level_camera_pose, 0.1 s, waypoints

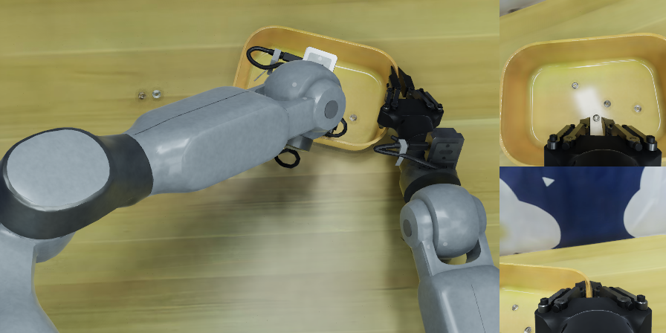R 220 1163 456, -9 50 86, 99 12 3, 9. L 92 1205 402, 10 95 30, 95 0 -32, 19. Camera 1226, 0 97 25, 100 0 0
R555791364491550586599512503009 L523801351510595530595500468019

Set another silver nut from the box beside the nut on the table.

R555791364491550586599512504007 L523802351511595530594500467020
